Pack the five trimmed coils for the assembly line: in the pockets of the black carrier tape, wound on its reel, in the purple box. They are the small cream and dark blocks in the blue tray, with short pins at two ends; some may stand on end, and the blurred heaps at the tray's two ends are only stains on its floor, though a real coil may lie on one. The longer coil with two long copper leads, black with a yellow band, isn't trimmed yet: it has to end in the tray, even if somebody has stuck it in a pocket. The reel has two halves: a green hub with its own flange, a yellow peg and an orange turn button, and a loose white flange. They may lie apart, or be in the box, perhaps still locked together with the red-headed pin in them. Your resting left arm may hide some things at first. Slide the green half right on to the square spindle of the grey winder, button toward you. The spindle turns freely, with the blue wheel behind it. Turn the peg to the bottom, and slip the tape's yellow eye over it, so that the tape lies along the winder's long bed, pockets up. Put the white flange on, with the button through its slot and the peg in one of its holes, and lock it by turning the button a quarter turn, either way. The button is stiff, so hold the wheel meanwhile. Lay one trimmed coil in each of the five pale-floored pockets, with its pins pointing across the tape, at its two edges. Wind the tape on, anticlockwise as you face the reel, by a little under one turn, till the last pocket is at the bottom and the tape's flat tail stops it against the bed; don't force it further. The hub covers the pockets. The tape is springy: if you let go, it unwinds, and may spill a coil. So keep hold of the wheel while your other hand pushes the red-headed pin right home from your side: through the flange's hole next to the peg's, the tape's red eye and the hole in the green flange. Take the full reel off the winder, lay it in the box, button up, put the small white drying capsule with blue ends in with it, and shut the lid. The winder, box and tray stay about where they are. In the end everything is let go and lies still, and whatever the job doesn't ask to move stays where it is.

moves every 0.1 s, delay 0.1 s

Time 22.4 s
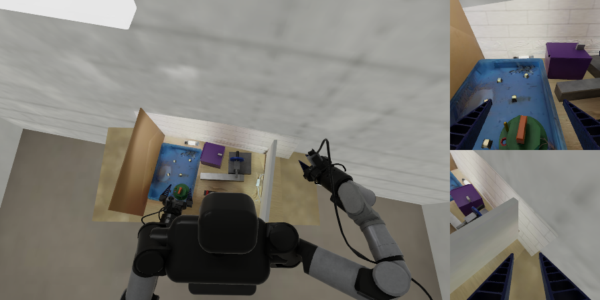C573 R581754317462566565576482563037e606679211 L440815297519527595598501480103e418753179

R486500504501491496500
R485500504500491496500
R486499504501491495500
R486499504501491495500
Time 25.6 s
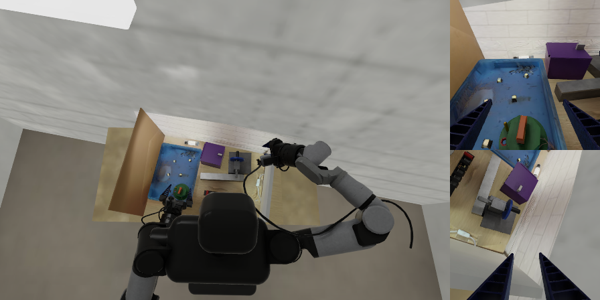C573 R541764329452582531473452584037e609690252 L440815297519527595598501480103e418753179

R489509503502490495500
R492508503502492496500
R492508503502492496500
R491510503502491496500
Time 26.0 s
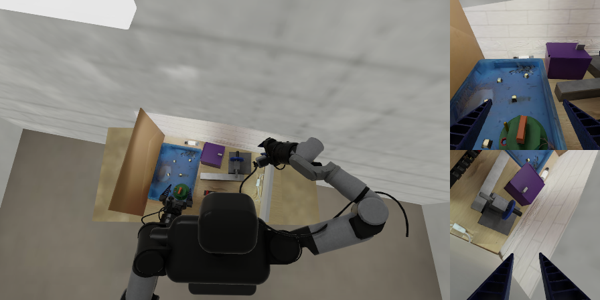C573 R537768330453584527459452578037e607692258 L440815297519527595598501480103e418753179

R491511503502491496500
R493510502501492496500
R493510502501492496500
R493511503502492496500
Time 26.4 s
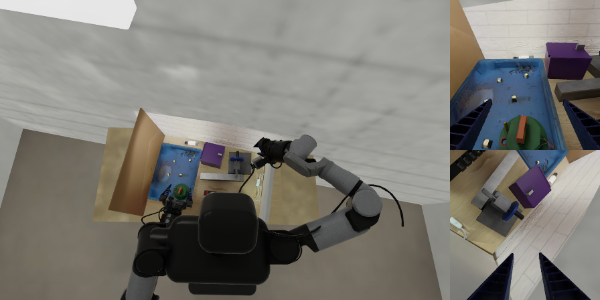C573 R533772332455586523447453570037e605693264 L440815297519527595598501480103e418753179

R492512503501491495500
R493512502501492495500
R493511503502492496500
R493512503501491496500
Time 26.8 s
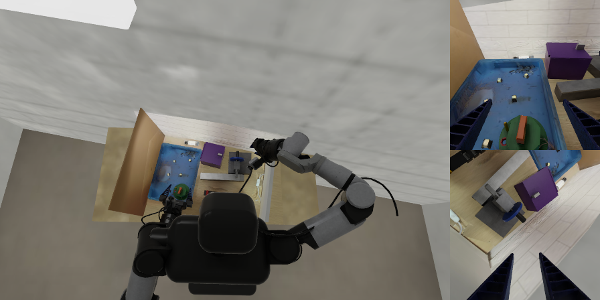C573 R530776333458588520435455562037e601695269 L440815297519527595598501480103e418753179

R493513503501492496500
R494513502501492496500
R497509501500495497500
R497509502500495497500
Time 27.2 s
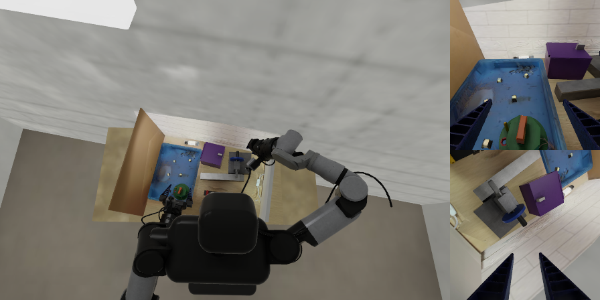C573 R527781333460590516427458554037e598697274 L440815297519527595598501480103e418753179

R496511502501493497500
R494514502501492496500
R495514502501492496500
R496510501500494497500
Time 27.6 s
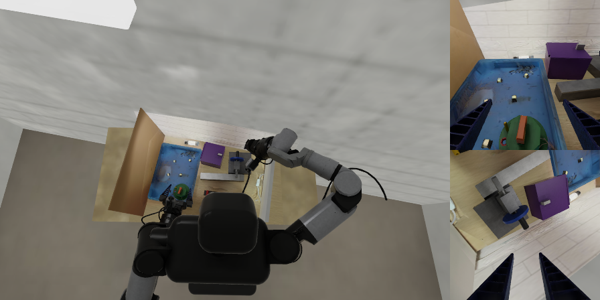C573 R524785334463592513419461544037e595699278 L440815297519527595598501480103e418753179

R497511502500495497500
R496513502501494497500
R496515502500493496500
R496514502500492496500
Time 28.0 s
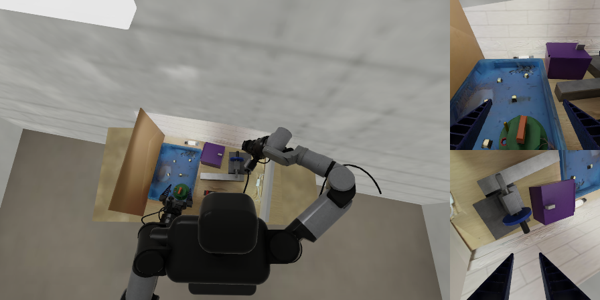C573 R523790335466594510414465537037e592701281 L440815297519527595598501480103e418753179

R496511502500494497500
R498512501500494497500
R498512501500494497500
R498512501500494497500
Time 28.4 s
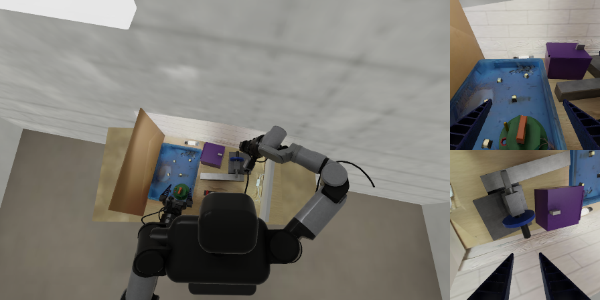C573 R521794336469595507409469528037e588704285 L440815297519527595598501480103e418753179

R498511502500494498500
R498511502500495498500
R498510501500496498500
R499507500500497498500
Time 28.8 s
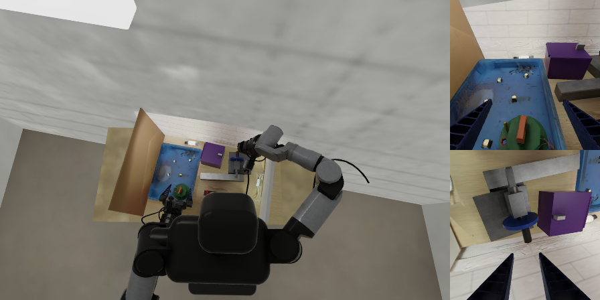C573 R519798337472596506406471520037e586706287 L440815297519527595598501480103e418753179

R500506500500497498500
R499507501500497498500
R499507501500497498500
R500506501499497498500
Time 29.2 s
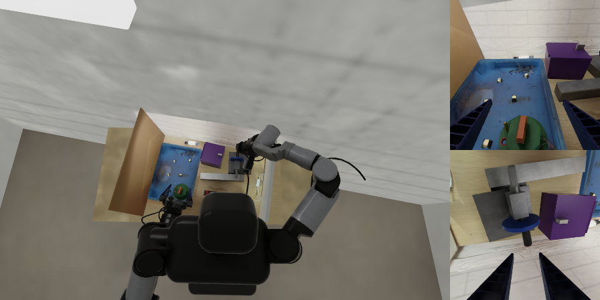C573 R519801337474596504405473516037e583707289 L440815297519527595598501480103e418753179

R500505501499497499500
R499505500
R499505500500499499500
R499504500500498499500
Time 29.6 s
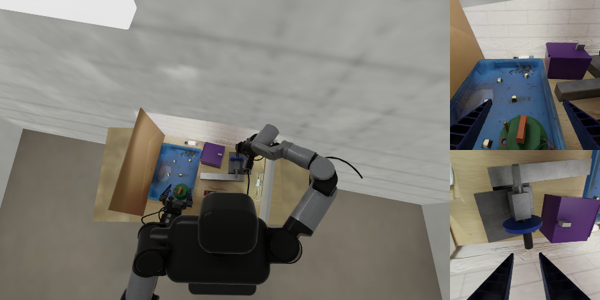C573 R518803337475597503404475513037e582709290 L440815297519527595598501480103e418753179

R500503501
R500503501500499499500
R499504500500498499500
R500504500
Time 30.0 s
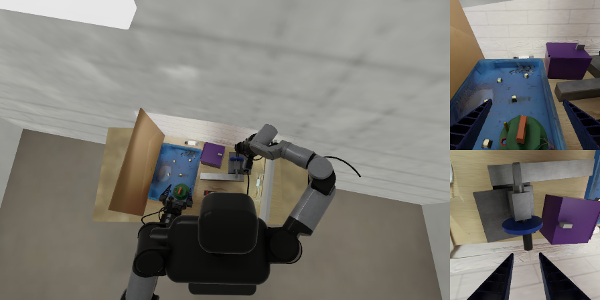C573 R518804337476597502404476511037e581709290 L440815297519527595598501480103e418753179

R501504500500498499500
R500504500
R500504500500498499500
R500504500
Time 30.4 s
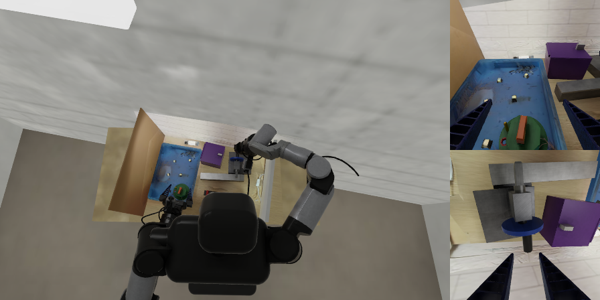C573 R518805338476597502403476508037e580710291 L440815297519527595598501480103e418753179

R500504500500499499500
R500504500
R501502500
hold
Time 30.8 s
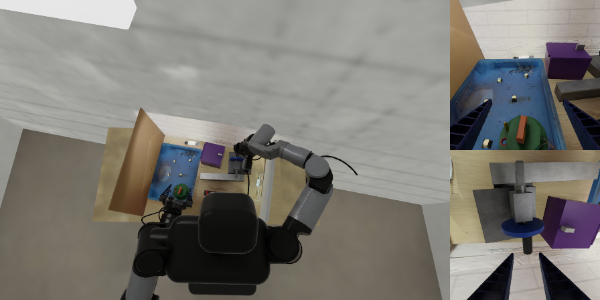C573 R517806338477597502403477507037e579710291 L440815297519527595598501480103e418753179

hold
hold
L498504498495503501460
L497508496490506503460
L497504497493505503460
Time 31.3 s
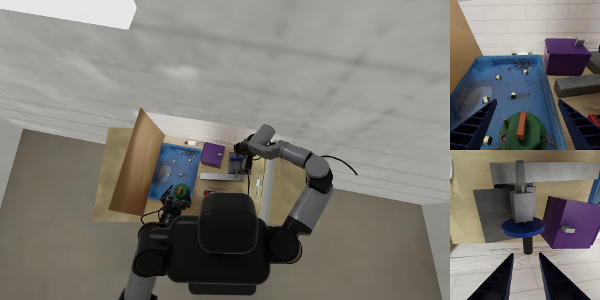C573 R517806338477597502403477507037e579710291 L440818296522534591597501476070e414752180

L499501499493504502460
L499503499489505502470
L498501500491505502486
L498501501494504502500
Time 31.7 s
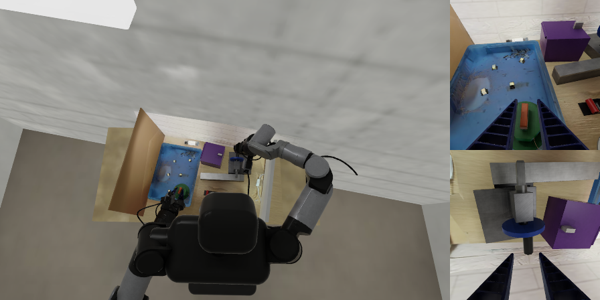C573 R517806338477597502403477507037e579710291 L439819295527546585595501470028e407749182

L498504500495503501500
L498504500496503501500
L498504499496503501500
L499501500497502500500
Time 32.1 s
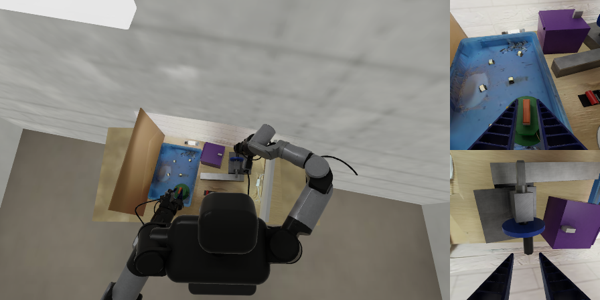C573 R518806338477597502403477507037e579710291 L438821294529553580594500466028e402748184

hold
hold
hold
hold
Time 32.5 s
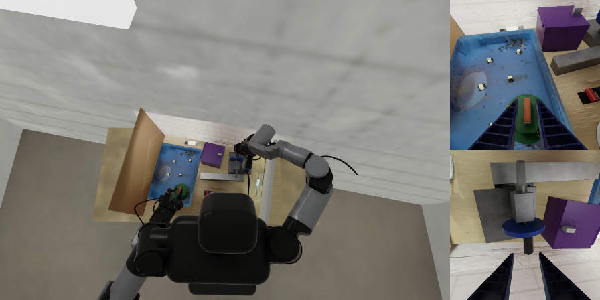C573 R518806338477597502403477507037e579710291 L438821294530553579594499465028e401748185

L500508501
L500516501
L500520500
L501518500
L501511499501500501472
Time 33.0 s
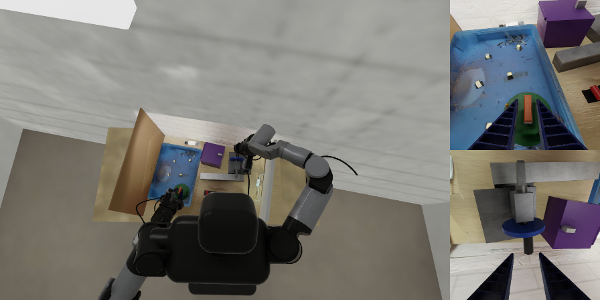C573 R518806338477597502403477507037e579710291 L438827295530553579594499465028e401751187

L501504499501500501472
L500501499500500500486
L500501499499500500490
L500501499499500500490
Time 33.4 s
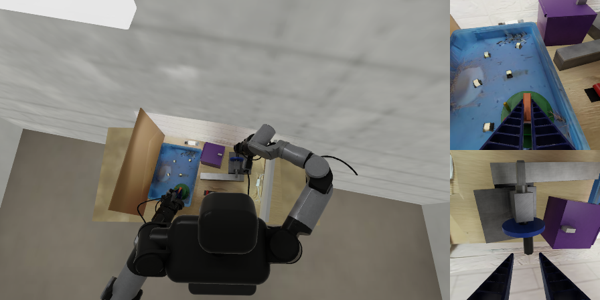C573 R518806338477597502403477507037e579710291 L438828295530553580594500465011e402751187

L500501499500500500490
L500481499
L500461499
L500469501
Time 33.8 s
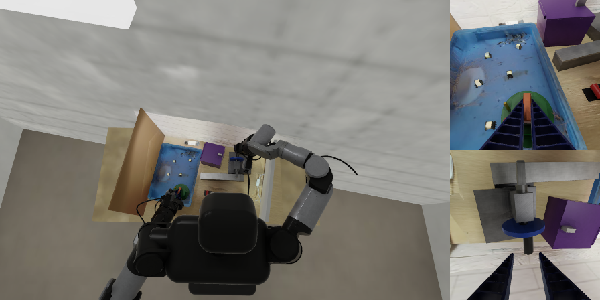C573 R518806338477597502403477507037e579710291 L438821295530553579594500465011e401749186

L501489500
L500500499
hold
hold
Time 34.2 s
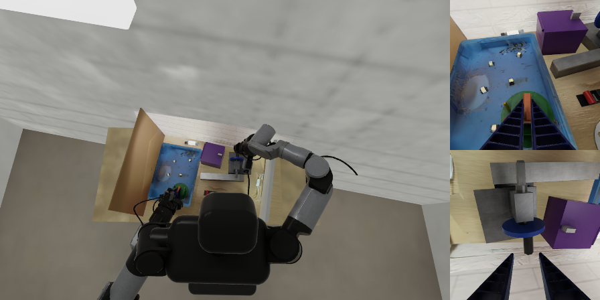C573 R518806338477597502403477507037e579710291 L438819295530553580594500465011e401747184

L507494501504505504490
L515488501509510509490
L520486501511513510490
L520488500510513510490
L520490501510513511490
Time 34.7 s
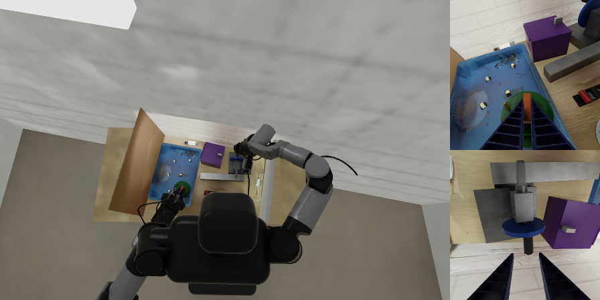C573 R518806338477597502403477507037e579710291 L445814295536546581585519451011e400747185

L521492502510512510490
L521495503510512510490
L521497502510513511490
L522499501511513511490
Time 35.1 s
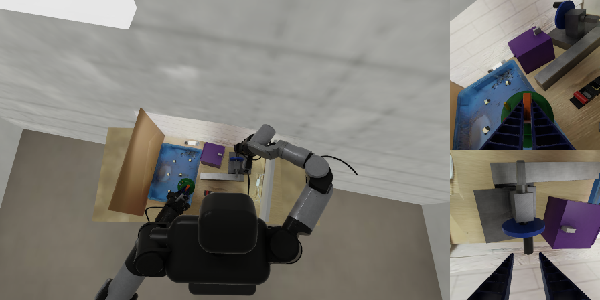C573 R518806338477597502403477507037e579710291 L453811296544540580570540441011e399748187

L523500501511512511490
L524502500510511511490
L525501500510512511490
L526502499510512511490
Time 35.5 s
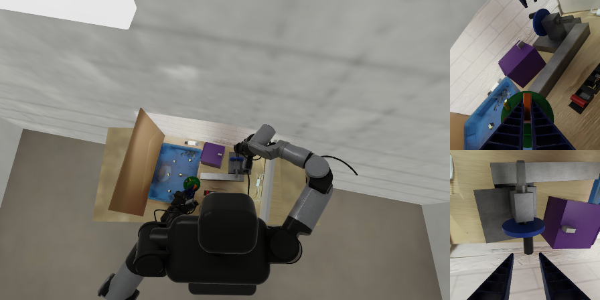C573 R518806338477597502403477507037e579710291 L463812296551536578551560438011e400752190

L527503499511512511490
L528503498511511510490
L528503497511511511490
L530503496511512511490
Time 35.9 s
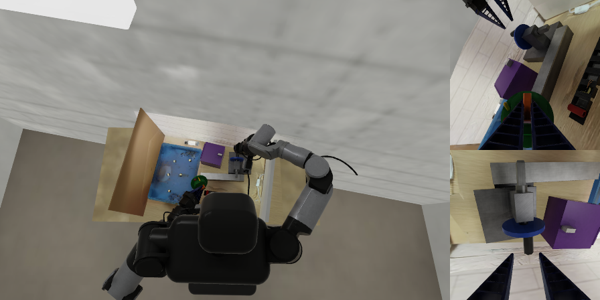C573 R518806338477597502403477507037e579710291 L473813295558533574529577443011e401757193

L530503496511512511490
L531503496511512511490
L531503495510511511490
L532503495511511511490
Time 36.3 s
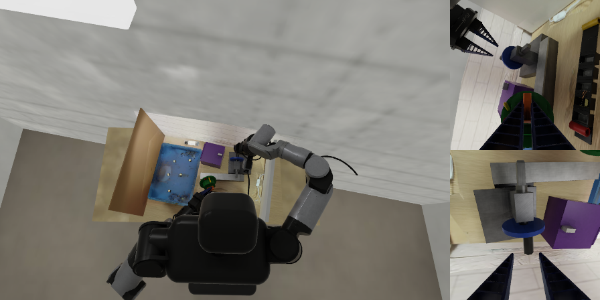C573 R518806338477597502403477507037e579710291 L485814293565532569506588453011e403762197

L532503495511512510490
L531504495511513510490
L531504495511513510490
L531504496511512510490
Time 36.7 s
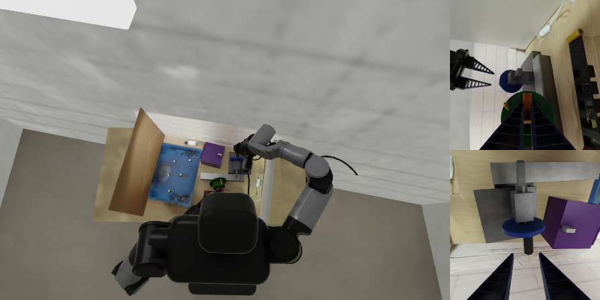C573 R518806338477597502403477507037e579710291 L498816291572531562485594469011e404766204

L530504498511512510490
L519502499506508506490
L515503500506507505490
L516504501507508506490
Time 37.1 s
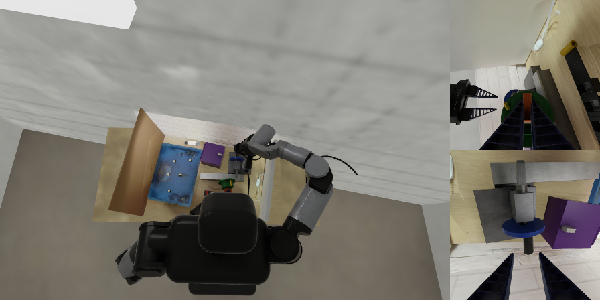C573 R518806338477597502403477507037e579710291 L506817290576532556472595483011e404770212

L517504502507508506490e496507529
L510502501504505504490e496503521
L508503500503504503490
L509503501504504503490
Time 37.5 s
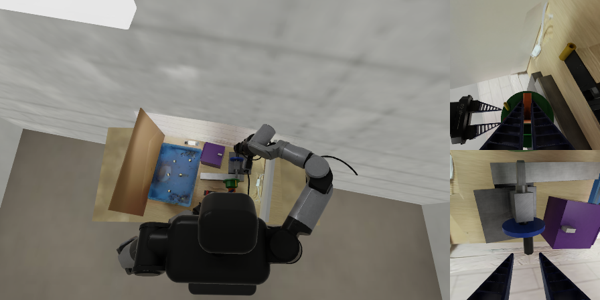C573 R518806338477597502403477507037e579710291 L511818291578533552465593492011e404772220

L508503502504504503490
L507502502503504502490e498502517
L507502502503504502490e498501517
L506503501503504503490
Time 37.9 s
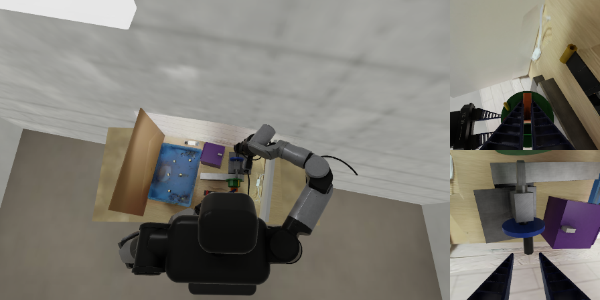C573 R518806338477597502403477507037e579710291 L514819292580534550462593499011e404773225

L506503501503503503490
L505503501502503502490
L503501500
hold
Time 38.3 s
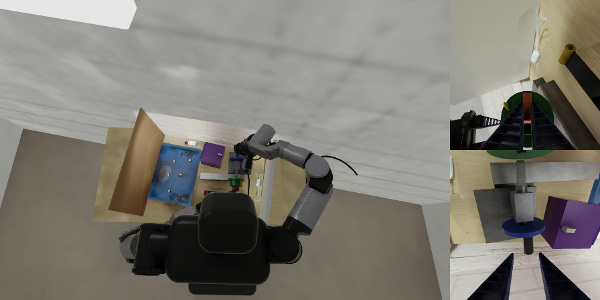C573 R518806338477597502403477507037e579711291 L516820293581534548460591502011e403773229

hold
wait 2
R497506501500499500500
R495511502499498500500
R494513502
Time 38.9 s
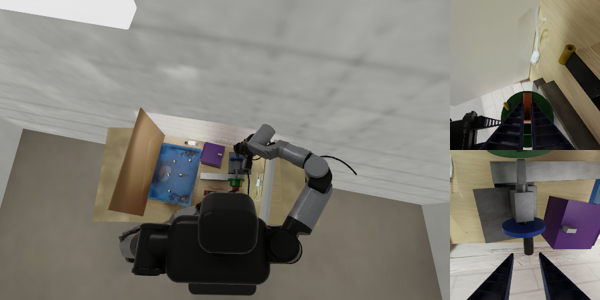C573 R517808338477597501403477506037e578712292 L516820293581535548460591503011e403773230

R496509502
R496509501
R496510501
R497510500
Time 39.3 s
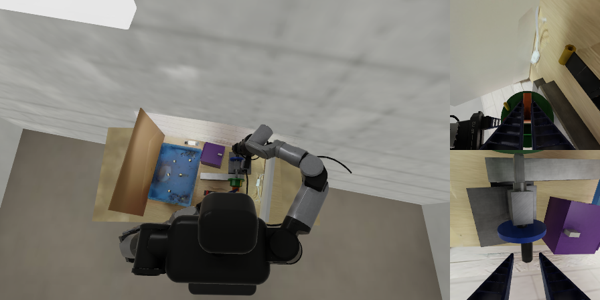C573 R515812339477597501403477506037e576714293 L516820293581534548460591503011e403773230

R497509500
R498505500500499500463
R498502500500499500463
R499500500500500500478
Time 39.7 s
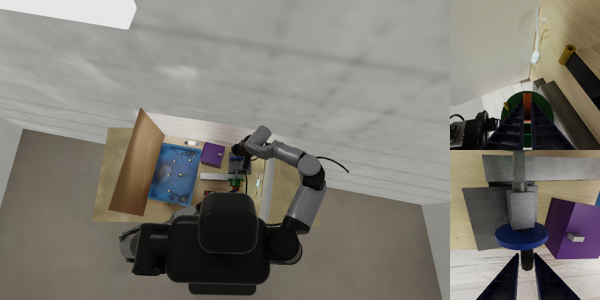C573 R515814339478597500403478505017e575716293 L516820292581534548460591503011e403773230

R499500500500500500484
R499500500500500500484
R499500500500500500484
R496500500
R493501500500500501490
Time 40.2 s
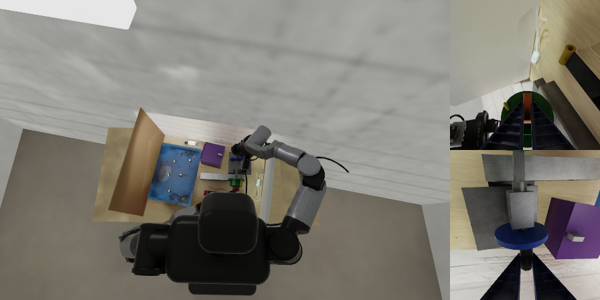C573 R514814339477597500403477505017e574716293 L516820292581534548460591503011e403773230

R493501500500500502490
R493501500
R494502500
R494503500500500502490
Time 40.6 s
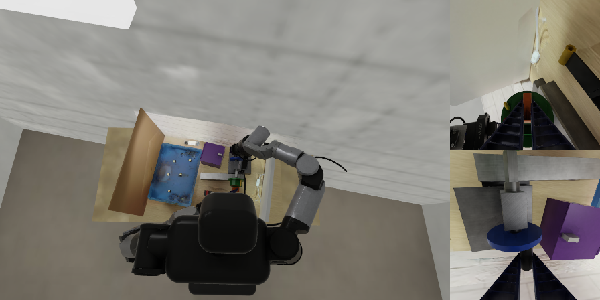C573 R512815339476597500403476505017e573717294 L516820292581534548460591503011e403773230

R495503500
R496503500
R497502500
R497502500500500501490
